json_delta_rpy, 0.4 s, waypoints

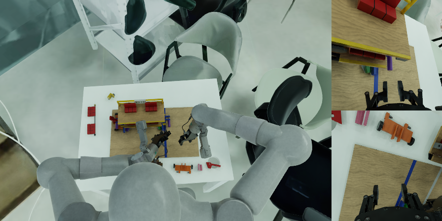R 354 -154 106, -14 24 -96, -31 91 27, 44. L 411 -47 89, 71 -40 -58, 0 -83 56, 20. Camera 18 -35 1278, 40 -2 -92, -7 -100 -1

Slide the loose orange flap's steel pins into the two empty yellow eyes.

{"right": {"position": {"x": -28.9, "y": 9.5, "z": -6.5}, "rotation": {"roll": -9.6, "pitch": 11.8, "yaw": -9.5}, "grip": 0.63}, "left": {"position": {"x": -0.6, "y": 2.4, "z": -1.8}, "rotation": {"roll": 0.3, "pitch": 0.1, "yaw": 0.1}}}
